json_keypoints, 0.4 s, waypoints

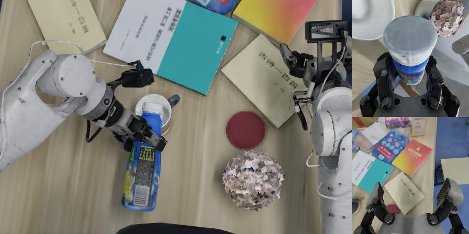R 568 -242 236, 83 13 -54, 15 -99 -1, 120. L 346 66 163, -34 -64 -69, -12 -70 71, 61. Camera 190 -3 1298, 19 2 -98, 9 -100 0
{"right": {"points": [468.0, -257.9, 300.5, 557.5, -172.4, 237.2, 578.7, -311.0, 235.3]}, "left": {"points": [386.9, 142.6, 245.4, 341.5, 37.5, 191.3, 351.2, 94.0, 134.0]}}

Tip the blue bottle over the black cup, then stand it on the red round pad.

{"left": {"points": [378.0, 146.0, 243.1, 341.4, 51.6, 175.5, 355.5, 76.4, 145.8]}}
